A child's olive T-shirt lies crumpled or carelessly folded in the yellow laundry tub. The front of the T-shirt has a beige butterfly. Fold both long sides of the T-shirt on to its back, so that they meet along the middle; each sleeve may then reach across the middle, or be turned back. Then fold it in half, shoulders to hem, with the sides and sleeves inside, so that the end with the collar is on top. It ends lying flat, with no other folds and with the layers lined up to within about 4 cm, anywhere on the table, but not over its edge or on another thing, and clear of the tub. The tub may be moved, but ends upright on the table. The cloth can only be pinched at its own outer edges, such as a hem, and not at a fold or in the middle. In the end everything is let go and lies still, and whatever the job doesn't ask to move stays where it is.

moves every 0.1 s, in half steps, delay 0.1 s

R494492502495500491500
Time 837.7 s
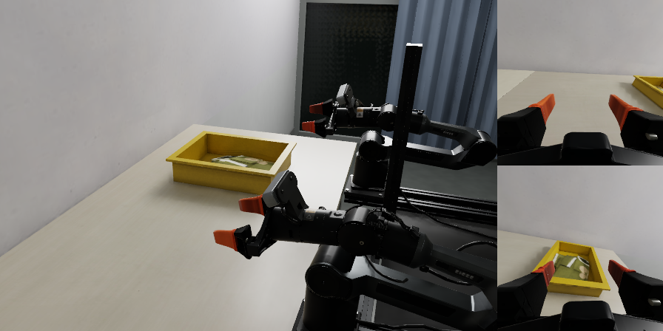C524 R542596562407510534531478592100 L491601421409516539538493592100

R488484505491502484500
R468464512483502469500
R451452517476504457500
R423446525468506446500
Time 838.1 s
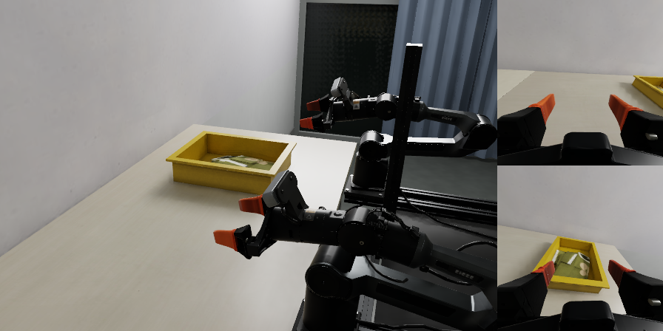C524 R538591563410528533529480594100 L491601421409516539538493592100

R403450529461508438500
R383474534460508434500
R373494535462508435500
R373524537464508438500
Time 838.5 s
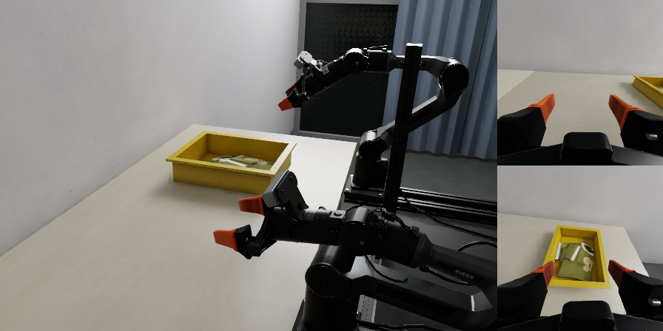C524 R519584568428564526527491596100 L491601421409516539538493592100

R377544536468508443500
R396554530473508452500
R413552526477508459500
R442540519483506472500
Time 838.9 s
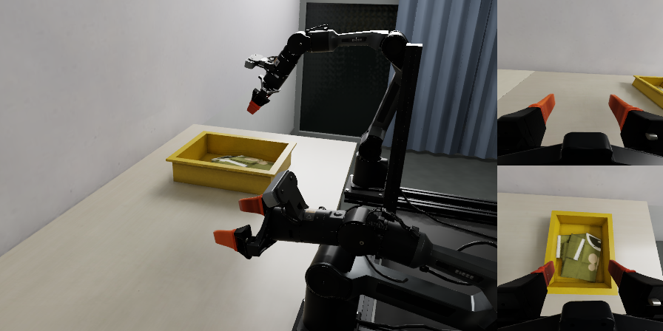C524 R500593573453587516527497596100 L491601421409516539538493592100

R461528513487506479500
R482514510492504488500
R494504508496504496500
R500500506
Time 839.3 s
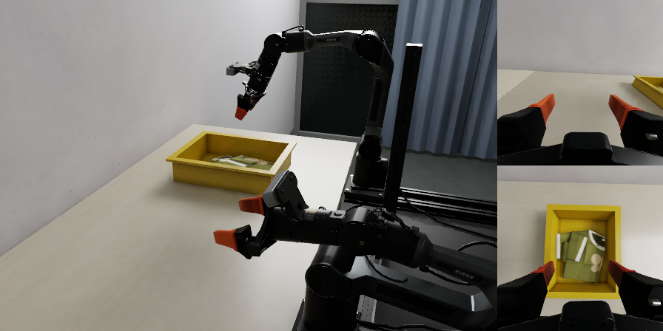C524 R495597574461591513528499596100 L491601421409516539538493592100

R500498506
R500498506
R500500506
R500500506
R500500506
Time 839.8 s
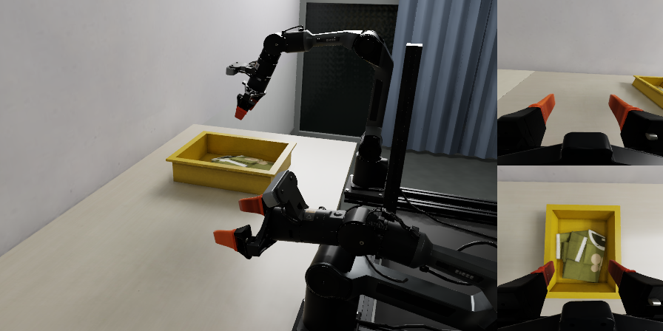C524 R495597574461591513529499596100 L491601421409516539538493592100

hold
hold
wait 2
R494504502496508498500
R488506505493516498500
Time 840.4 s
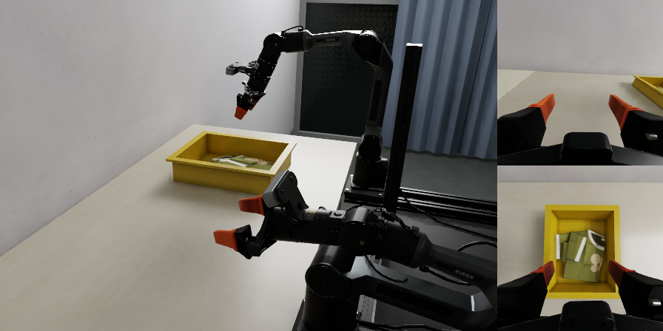C524 R495597575461591513530500595100 L491601421409516539538493592100

R472516511485536498488
R461524516477552499488
R446536524467572499479
R436546527463586501484
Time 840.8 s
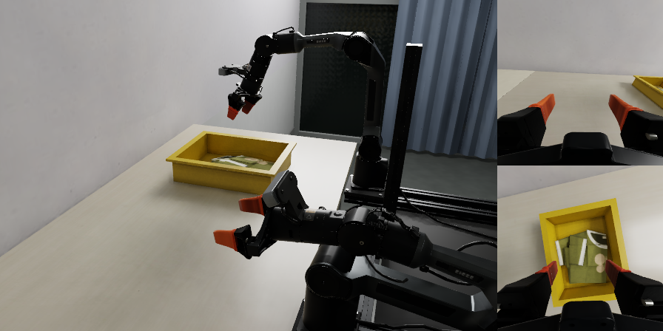C524 R488600577465593512554510583080 L491601421409516539538493592100

R433556530460598498478
R433564530460604498484
R439570527460604498479
R443574526462604496485
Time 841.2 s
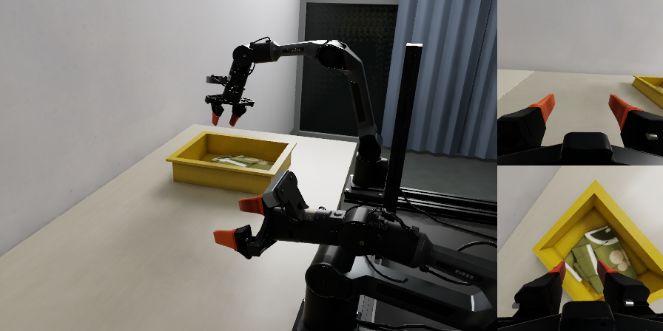C524 R476611582473596509591522536050 L491601421409516539538493592100

R453568523468592497484
R462560517473580497490
R475542511482558497492
R483528507487542498500
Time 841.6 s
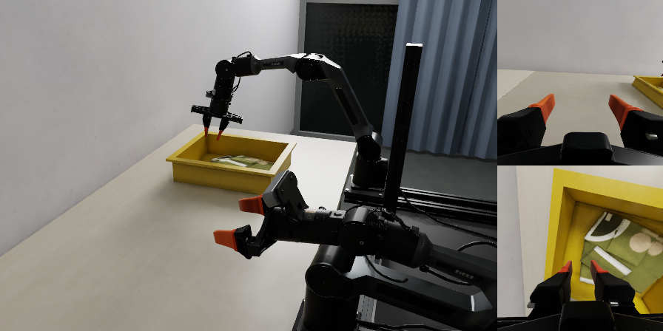C524 R469623586479598506597521487033 L491601421409516539538493592100

R493512504493522498500
R499504501496510498500
hold
hold
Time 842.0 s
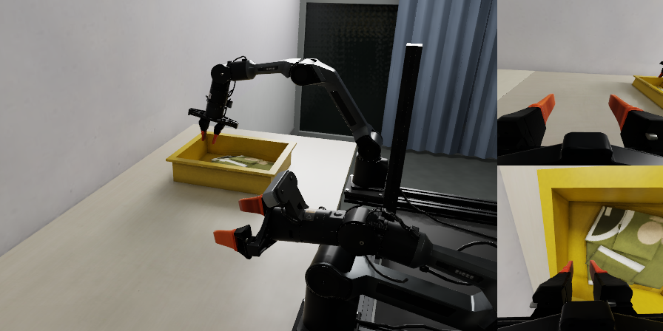C524 R467624586480598505595521477031 L491601421409516539538493592100

hold
hold
R503512500500500497500
R503526500500498494500
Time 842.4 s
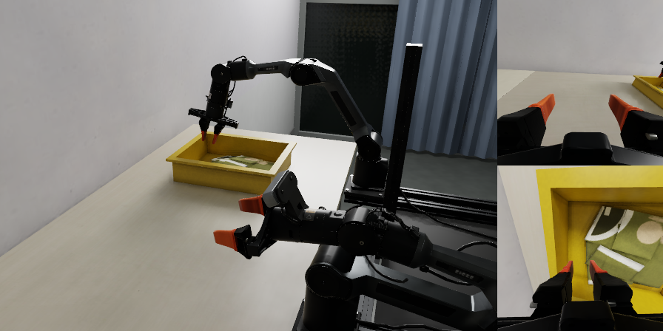C524 R467624586480598505595520477031 L491601421409516539538493592100

R503558500498498489493
R506586500495496483493
R503594500495496483495
R500590503497496487500
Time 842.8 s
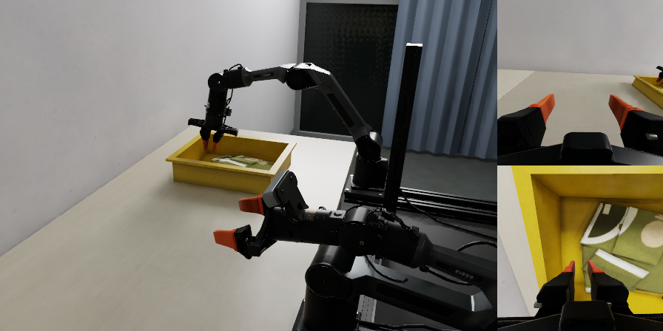C524 R468637586489599502597512477024 L491601421409516539538493592100

R496566504499496493500
R493548504
R490526504
R490516504
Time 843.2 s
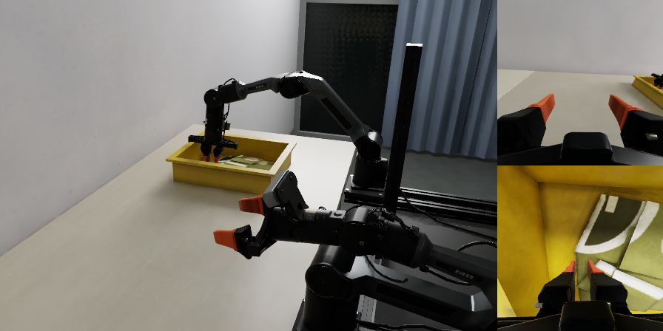C524 R468646586493600501597507477023 L491601421409516539538493592100

R494512502
R496512501
R496512501
R496512501
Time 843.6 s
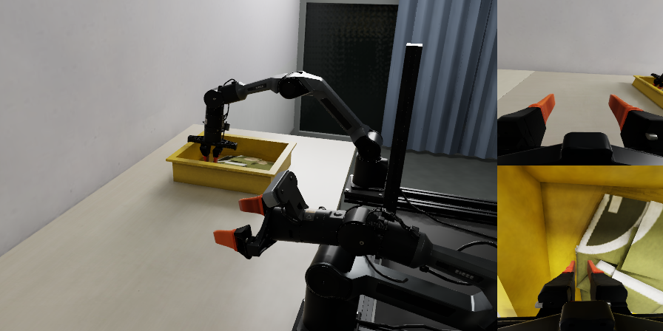C524 R468646586492600501597508477023 L491601421409516539538493592100

R496512501
R497512503
R499510501
R499510501
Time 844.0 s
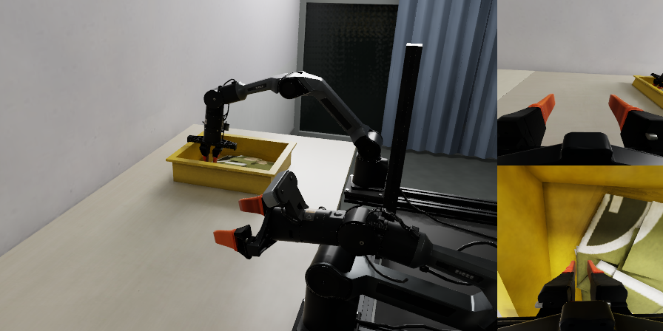C524 R468646586491600501597509478023 L491601421409516539538493592100

R500508500
R501508499
R501508499
R501508499
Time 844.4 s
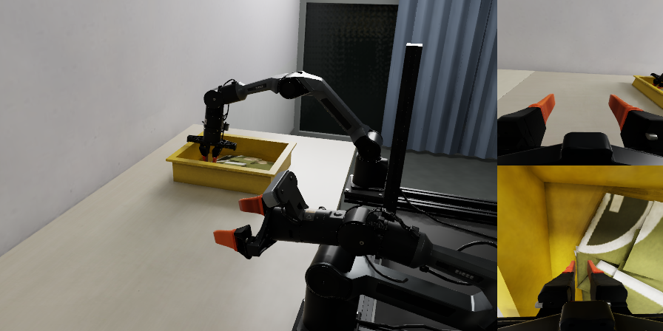C524 R467646586491600502597509478023 L491601421409516539538493592100

R501506499
R501506499
R503506500
R501506499
R501506499
R503506500
R503500500
R504492499
R504494499499500499478
R504494499499500499478
R506496498499500499488
R506494498499502499488
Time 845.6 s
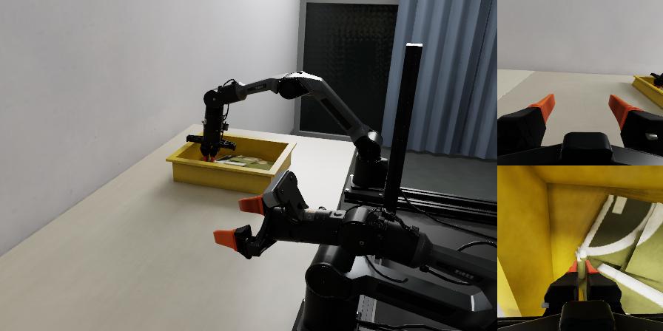C524 R467646587490599502597510479013 L491601421409516539538493592100

R506494498499502499488
R506494498
R506494498
R506496498
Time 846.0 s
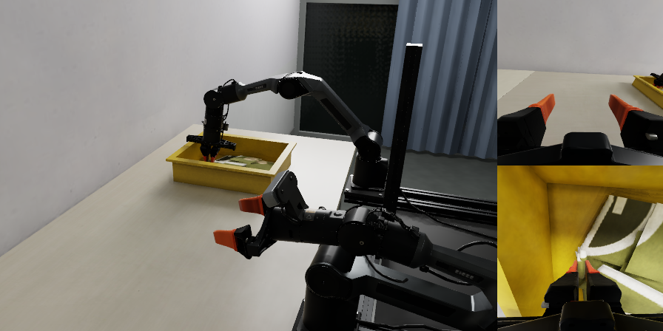C524 R467646587490599502597510479013 L491601421409516539538493592100

R504496496
R504496496
R503496497
R503496497
R501496499
hold
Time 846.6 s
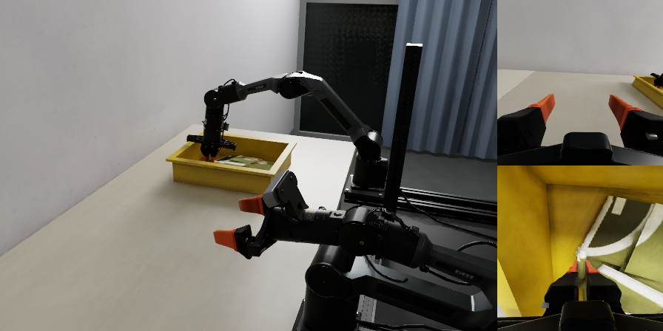C524 R467646587490599502597510478013 L491601421409516539538493592100

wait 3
R501488499
R501480499
R501460499501500504490
R499440499502500506490
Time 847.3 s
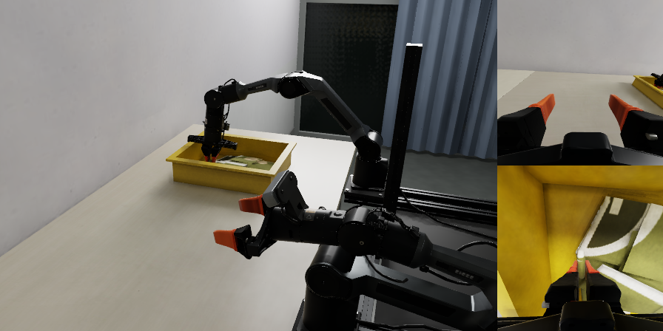C524 R468645586492600501597508478013 L491601421409516539538493592100

R497436500502500509490
R494442500504500510490
R491460502502500509490
R491474502502500506490
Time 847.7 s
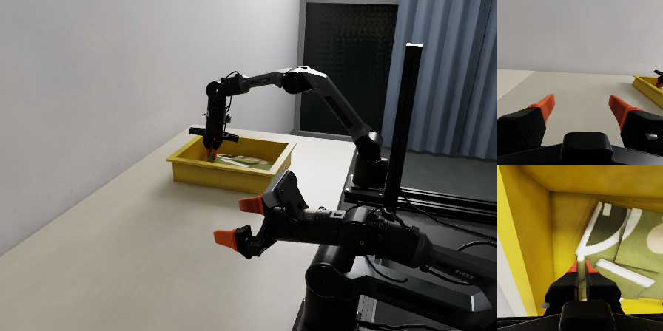C524 R469638586490599502597510478012 L491601421409516539538493592100

R491482502
R489482502502500506490
R489482502502500506490
R487482503504500507490
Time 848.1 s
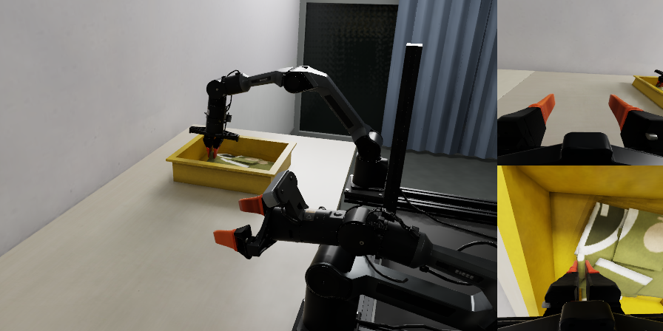C524 R469638586491600502597510478012 L491601421409516539538493592100

R490484504502500506490
R491486505502500506490
R494490502
R496494501
